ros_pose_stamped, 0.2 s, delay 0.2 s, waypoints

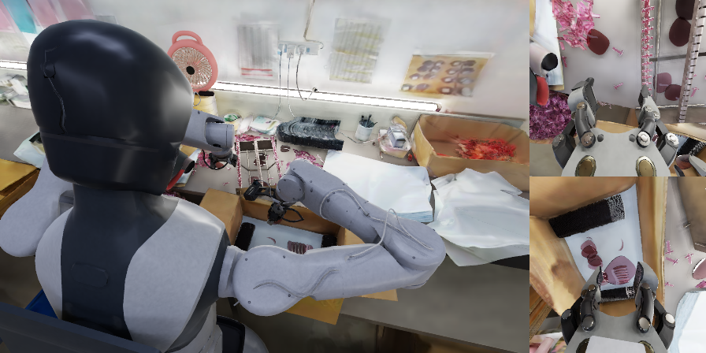R 320 -201 211, 8 27 -96, 97 -26 1, 57. L 510 42 248, 40 16 -90, 23 -97 -7, 73. Camera -181 -279 935, 68 15 -71, 22 -98 0
right_pose: {position: {x: 0.3202, y: -0.2009, z: 0.2113}, orientation: {x: -0.785, y: -0.603, z: -0.116, w: 0.084}}
right_gripper: {position: 0.0565}
left_pose: {position: {x: 0.5097, y: 0.0424, z: 0.2481}, orientation: {x: -0.970, y: -0.104, z: -0.213, w: 0.058}}
left_gripper: {position: 0.0728}

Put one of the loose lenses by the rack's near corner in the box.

right_pose: {position: {x: 0.3048, y: -0.1933, z: 0.1503}, orientation: {x: -0.740, y: -0.658, z: -0.104, w: 0.094}}
right_gripper: {position: 0.0161}
left_pose: {position: {x: 0.5532, y: 0.0843, z: 0.2355}, orientation: {x: -0.943, y: -0.235, z: -0.222, w: 0.082}}
left_gripper: {position: 0.0739}
